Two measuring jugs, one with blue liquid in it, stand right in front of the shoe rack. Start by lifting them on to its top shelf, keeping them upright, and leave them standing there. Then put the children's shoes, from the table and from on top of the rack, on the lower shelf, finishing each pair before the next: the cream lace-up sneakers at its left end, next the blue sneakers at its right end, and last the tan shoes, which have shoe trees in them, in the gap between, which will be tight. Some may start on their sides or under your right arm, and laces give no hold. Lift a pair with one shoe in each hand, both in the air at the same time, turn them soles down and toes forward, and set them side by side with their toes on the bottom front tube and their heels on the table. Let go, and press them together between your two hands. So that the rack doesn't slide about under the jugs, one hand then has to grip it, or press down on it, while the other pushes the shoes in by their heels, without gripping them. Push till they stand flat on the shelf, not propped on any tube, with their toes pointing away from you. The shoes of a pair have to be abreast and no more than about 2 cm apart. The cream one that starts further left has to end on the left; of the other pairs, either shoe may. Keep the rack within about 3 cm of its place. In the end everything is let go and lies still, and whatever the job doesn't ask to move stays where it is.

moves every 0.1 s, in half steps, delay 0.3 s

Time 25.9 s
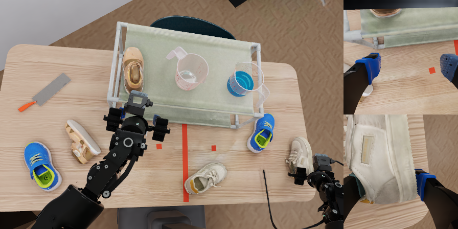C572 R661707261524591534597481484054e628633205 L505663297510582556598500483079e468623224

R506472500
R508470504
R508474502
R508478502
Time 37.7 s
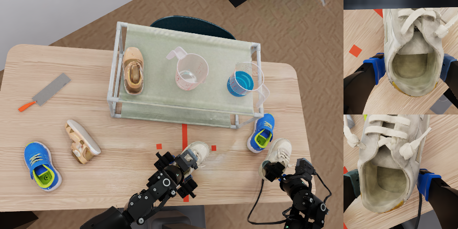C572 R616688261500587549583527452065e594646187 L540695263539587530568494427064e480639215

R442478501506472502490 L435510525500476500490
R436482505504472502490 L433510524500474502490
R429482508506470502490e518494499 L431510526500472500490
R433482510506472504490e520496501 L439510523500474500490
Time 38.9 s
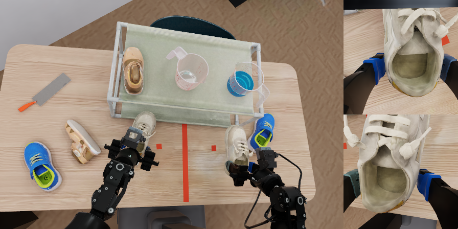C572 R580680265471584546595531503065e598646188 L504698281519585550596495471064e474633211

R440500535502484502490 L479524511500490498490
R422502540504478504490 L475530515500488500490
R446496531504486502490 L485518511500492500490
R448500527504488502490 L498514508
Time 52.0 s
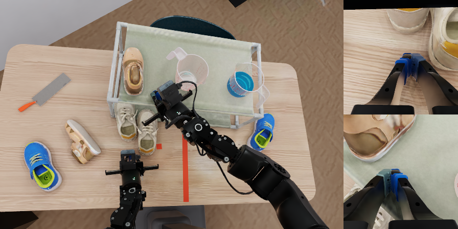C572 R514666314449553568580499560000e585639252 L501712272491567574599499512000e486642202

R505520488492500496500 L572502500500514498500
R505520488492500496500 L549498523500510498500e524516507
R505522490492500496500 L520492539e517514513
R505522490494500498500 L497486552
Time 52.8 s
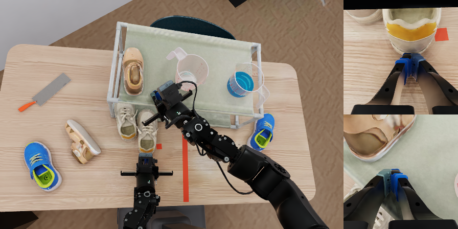C572 R514666314449553568580499560000e585639252 L514712274500569573600500500000e489644203

R505522488492500496500 L495480558506502500500
R505522488492500496500 L493476526508502498500
R505522490492500496500 L489472489508502498500
R505522488492500496500 L482464471508504500500
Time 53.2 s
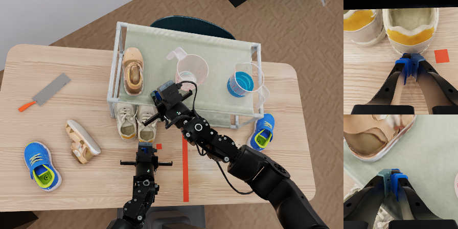C572 R514666314449553568580499560000e585639252 L513710283501568573600501498000e489645206

R505522488492500496500 L470470468506502502500
R505522490492500496500 L473478483
R505522490492500496500 L477480489504502500500
R505520490492500496500 L480478495506502500500
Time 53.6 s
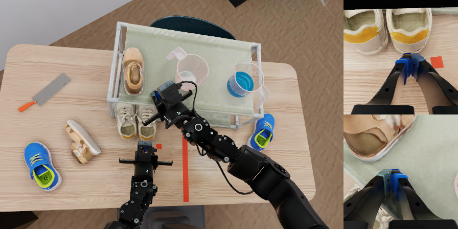C572 R514666314449553568580499560000e585639252 L512704281503563577600499496000e486643205

R505520490492500496500 L478478497506502500500e489488483
R505522488492500496500 L484482497504502500500
R505522490492500496500 L486486497504500502500
R505522490492500496500 L488486497504502502500
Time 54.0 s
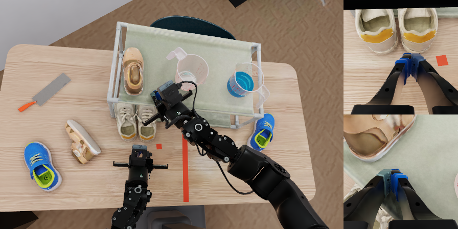C572 R514666314449553568580499560000e585639252 L509700279504560580600500495000e483640202

R505520490492500496500 L486486499504502500500
R505522488492500496500 L486484499
R505522488492500496500 L488488499504500500500
R505522488492500496500 L492494500
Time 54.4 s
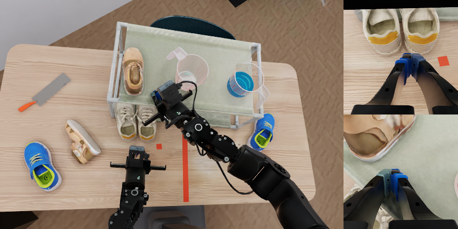C572 R514666314449553568580499560000e585639252 L507697279505558581600500494000e482638200

R505522490492500496500 L494498500
R505522488492500496500
R505522488492500496500 L496498502
R505522488492500496500 L496500502
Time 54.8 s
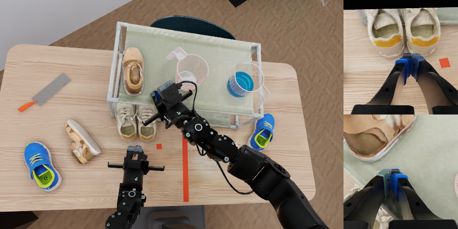C572 R514666314449553568580499560000e585639252 L506695279505556582600500494000e481637199

R505522490492500496500 L496500502
R505522490492500496500
R505522488492500496500
R505522488492500496500
R505522490492500496500
R505522490492500496500
R505520488492500496500
R505520488492500496500
R505522490492500496500 L490526497494490500500
R505522490494500496500 L480552495490478499500
R505520490494500496500 L478570497486472499500
R505520490492500496500 L482572501488472497500
R505522490492500496500 L488550507492478498500
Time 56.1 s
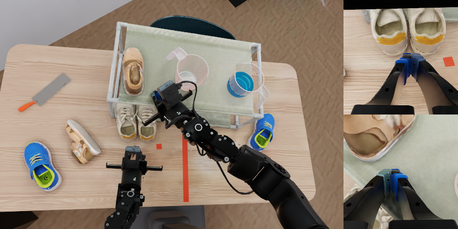C572 R514666314450553568580499560000e585639252 L502700278499560580600501500000e482639200

R505522490494500496500 L495528526496488498500
R505520490492500496500 L498516544
R505520490492500496500 L497506550
R505520490494500496500 L500498546
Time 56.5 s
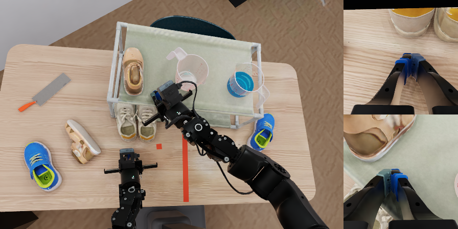C572 R514666314450553568580499560000e585639252 L499711277489565575599501514000e488643202

R505520490492500496500 L494484544502508498500
R505522490492500496500 L484476543500516500500
R505522490492500496500 L475470547502518502500
R505520490492500496500 L471470551504514504500
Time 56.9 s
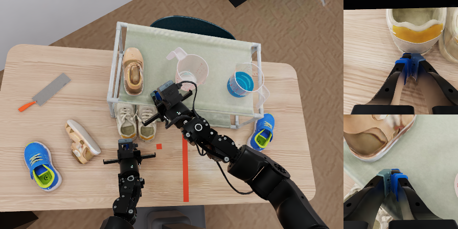C572 R514666314450553568580499560000e585639252 L498712286490566575599499514000e489645209

R505520490494500496500 L481478551502506502500
R505520490494500496500 L489486552
R505522490492500496500 L502496508
R505522490492500496500 L506504460
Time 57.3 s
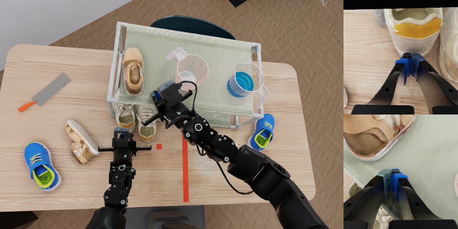C572 R514666314450553568580499560000e585639252 L494707294497565576600500504000e486643213

R505522490492500496500 L511512452
R505522490492500496500 L513526443494500502500
R505520490492500496500 L523524439
R505522490492500496500 L525520449
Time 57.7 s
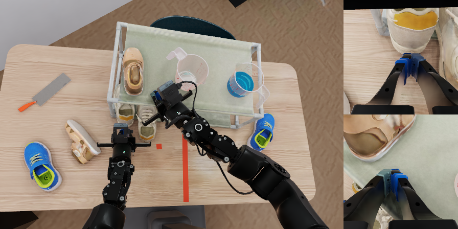C572 R514666314450553568580499560000e585639252 L495707293498564576600499504000e486643213

R505522490492500496500 L544520458494504500500
R505520490494500498500 L566512471
R505520490492500496500 L575508480498506496500e531516484
R505522490492500496500 L577508490496506496500
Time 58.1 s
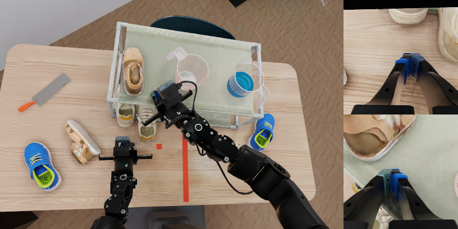C572 R514666314450553568580499560000e585639252 L496710285495566575600502505000e486643208

R505522490492500496500 L574506504
R505520490492500498500 L553498523
R505522490492500496500 L530494536
R505520490494500496500 L506486542502504500500
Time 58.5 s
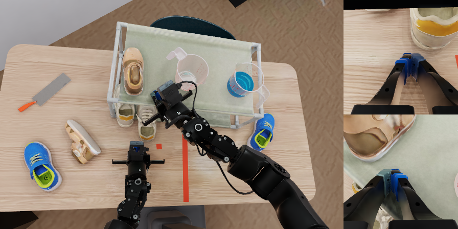C572 R514666314450553568580499560000e585639252 L508711282497567574600502502000e490645206

R505520490494500496500 L500476544502508500500
R505522490494500496500 L500472546504510500500
R505522490494500496500 L496472546506510500500
R505520490492500496500 L498480544506508500500
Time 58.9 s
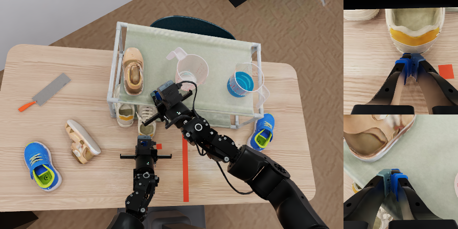C572 R514666314450553568580499560000e585639252 L513711287499569573600500501000e493647210

R505522488492500496500 L496488546504506502500
R505520488492500496500 L493486512
R505520488492500496500 L489478477504502500500
R505520490494498498500 L482470461506500500500
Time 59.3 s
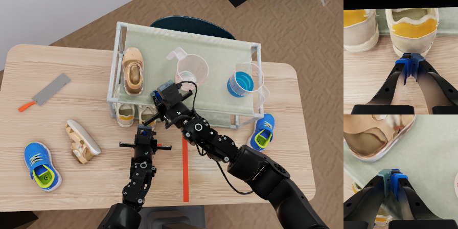C572 R514666314450553568580499560000e585639252 L512706295504566575600500495000e491646214

R505522490494498498500 L470474460506498502500
R505522490494500496500 L475478475
R505522488492500496500 L479482481504500500500
R505522488492500496500 L481482487504500500500
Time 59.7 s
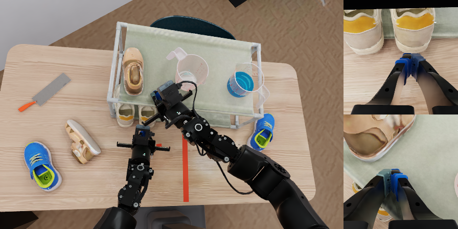C572 R514666314449553568580499560000e585639252 L510701293506563577600500493000e488644211

R505522488492500496500 L480482491506500500500
R505522488492500496500 L484486493
R505522488492500496500 L488490493502500500500
R505522488492500496500 L490490493504500500500
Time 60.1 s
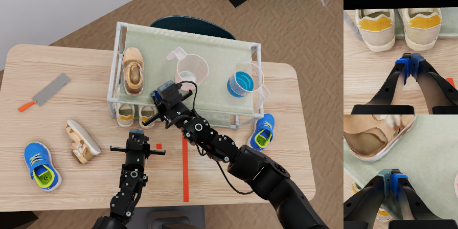C572 R514666314449553568580499560000e585639252 L506696290505559580600500494000e484642207

R505522488492500496500 L492490494
R505522488492500496500 L492490494
R505522488492500496500 L492490496502500500500
R505522488492500496500 L496494496e503500490
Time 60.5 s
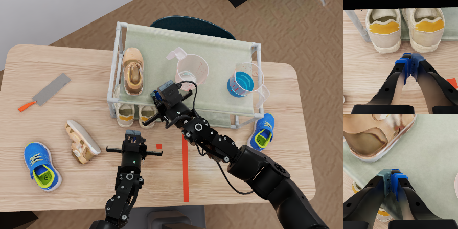C572 R514666314449553568580499560000e585639252 L504694289505558582600500494000e482640205

R505522488492500496500 L498500496
R505522488492500496500
R505522488492500496500 L506504496
R505522488492500496500 L506504496
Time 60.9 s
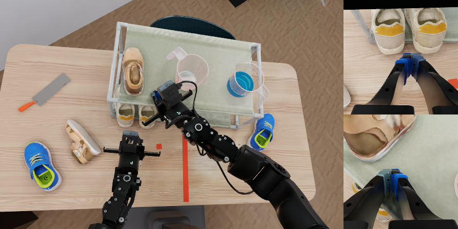C572 R514666314449553568580499560000e585639252 L501692289504556583600501494000e481639204

R505522488492500496500 L504502496
R505522488492500496500 L502502498
R505522488492500496500
R505522488492500496500
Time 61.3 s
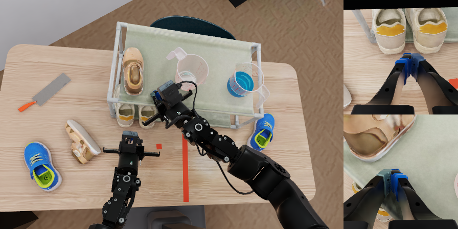C572 R514666314449553568580499560000e585639252 L502693289505556582600501494000e482639204

R505520490492500496500
R505522488492500496500
R505522488492500496500
R505522488492500496500
R500496500492500496500 L508506496500492498517
R495472510492500496500 L514514493500486494517
R507466482496500500514 L521516491498486492524
R516462455504502506509 L517516491498488494513
R514470465506502506506 L510510495498492496507
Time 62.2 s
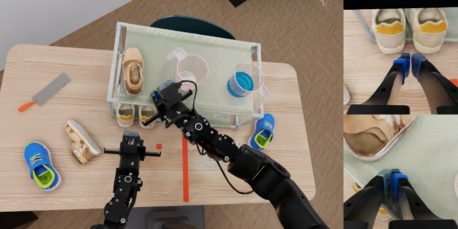C572 R515667314451558565580499560000e586639252 L503693289502556583600499498016e483641203

R520484463504502504509 L506510494498494498510
R525482453506502506511 L504508496498494498509
R527484439506502508507 L506508496498494498505
R535490438506504506513e543528450 L506508496498494498509
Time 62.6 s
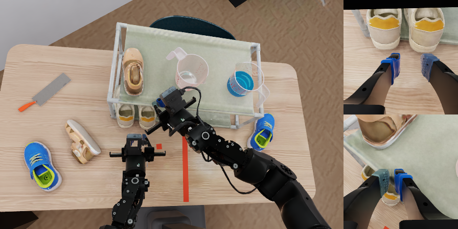C572 R517664306451559564580502560011e590640250 L505695288499556583600496504031e486643203

R537490440506504506512e539528442 L506510496498494498508
R537492440502504508507 L506510496500494498505
R549496453500504506514 L508510498500492498509
R562500465502506502514 L510510499498492498508
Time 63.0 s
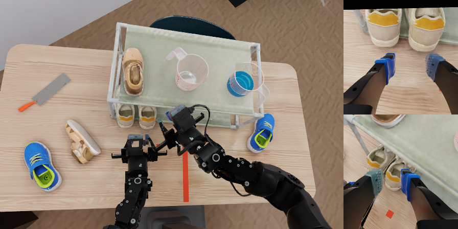C572 R523663292450558565580502560030e599644243 L506696288496557582600495508045e489644203

R549498485504506502508e531510450 L510506499498496498505
R552500509504506500515e525508453 L508506500500496498509
R559504521500508502514 L508506502500492498508
R555502523502508500508 L508506502500494498505
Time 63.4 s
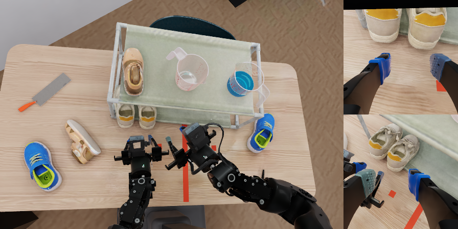C572 R532665284451559564581504558044e606646235 L508698287494557582599493512053e491645202

R556500533506508498513 L510504509500496496508
R558500541506506498512 L508506508500494498508
R568502548504508498507 L511504511500492498500e528512503
R574502536504510496509e533482484 L515506513500492496506e532514506
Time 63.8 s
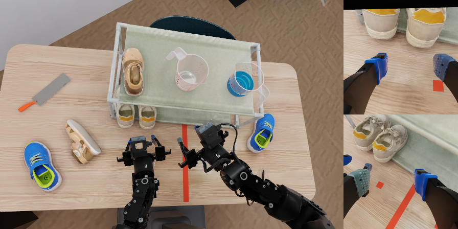C572 R542669286454562563583504556063e612645229 L509699287491558581598492516064e494646203

R577500522506510496508e537480478 L513506517500490496506
R570502510504508496505 L511506517498492496500
R542496508504504498500 L507500514
R530488504506504500500 L507500516500494500500
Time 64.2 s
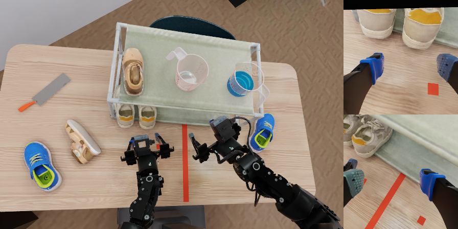C572 R555672291459565564585502552077e618642227 L512701289489558580597490521073e498648204

R526486495508504502500 L507504516500494500500
R530490494506504500500 L511502519500496498500
R526490495506504500500 L509502517e526508509
R520486501508504502500 L505500514500496500500e524506507
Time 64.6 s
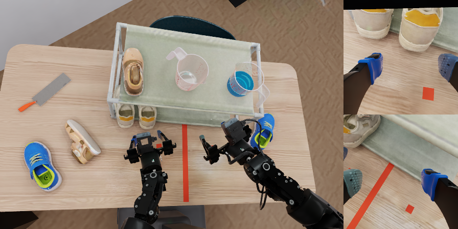C572 R562674289462567563586501551078e623639223 L513702291486559580596489524074e500649206

R514484503506502502500 L505502510500494498500
R512484503506502502500 L505500510
R512484507508502502500 L501500510
R512486505508502502500 L499500510500496500500
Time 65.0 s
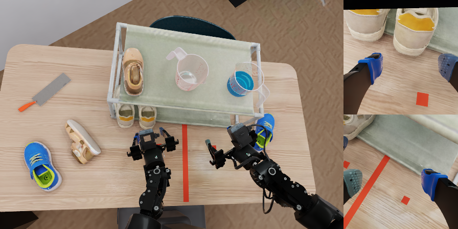C572 R567676286463569563587500550078e626637220 L515702293486559579596489526074e504650208

R512484505508502502500 L501500510
R506482508508502502500 L502498508
R501482512508502502500 L498498506
R497480514510502505500 L496498504
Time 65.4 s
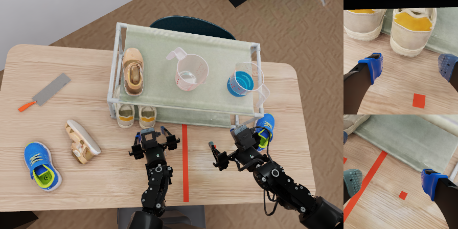C572 R570676284464569563587500549078e628635219 L516703294485560579595488528074e506651209

R497480514510502505500 L496498502
R497480514508502504500 L496498504
R497480514508502502500 L496498502
R497484512508500502500 L498498502
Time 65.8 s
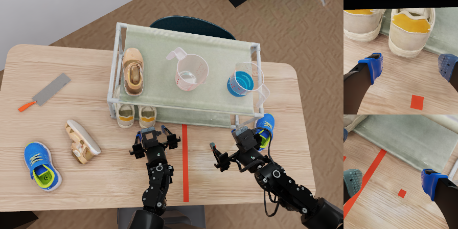C572 R570676284464569563587500549078e628635219 L516703295485560579595488528074e506651209

R500490508
R500494506
R500496504
hold
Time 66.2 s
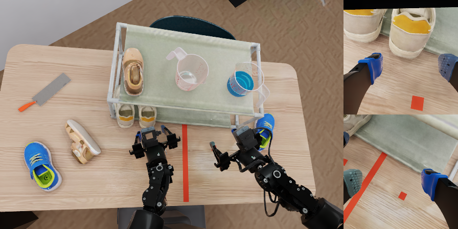C572 R570675285464567564587500549078e628634218 L516703295484560579595488528074e506651209

hold
hold
L495502522502504504500
L490506542504508508500
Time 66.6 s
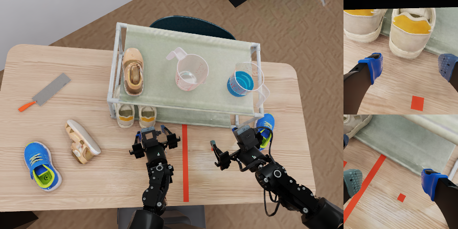C572 R570674286463566565587500549078e628634219 L516703295484560579595488528074e506651210

L489502559505508510500
L491500562506506508500
L498496542504504504500
L500496534
L500502532
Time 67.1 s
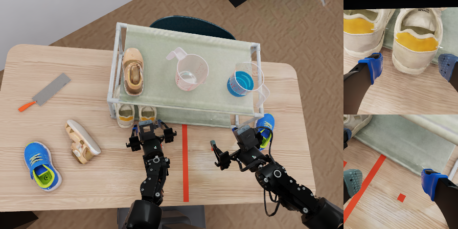C572 R570674286463566565587500549078e628634219 L513704302483558580597493525074e506651216

L501502522500502500460
L503498510502502500460
L502500502500500500460
L502498502500500500460
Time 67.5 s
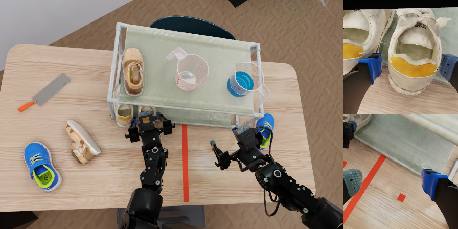C572 R570674286463566565587500549078e628634219 L512704309484557581597494523064e507650222

L504498502500500500460
L508492492
L511486485
L513484483
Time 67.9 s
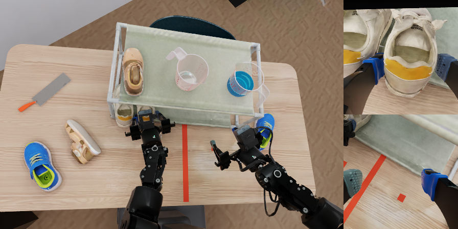C572 R570674286463566565587500549078e628634219 L512704309484557581597495523064e507650223

L511490483
L505492484
L507490486
L507490488
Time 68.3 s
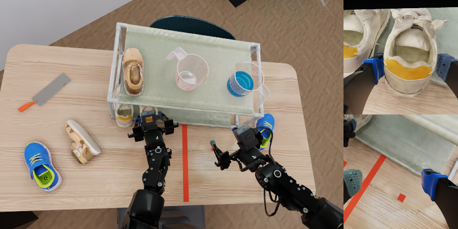C572 R570674286463566565587500549078e628634219 L514702307484557580597493524064e507651220

L507490486
L505492490
L500496494
hold
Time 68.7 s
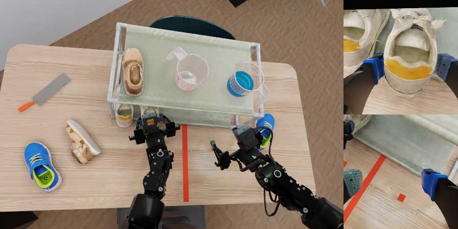C572 R570674286463566565587500549078e628634219 L516700305484557580597493524064e506651218

hold
hold
hold
hold
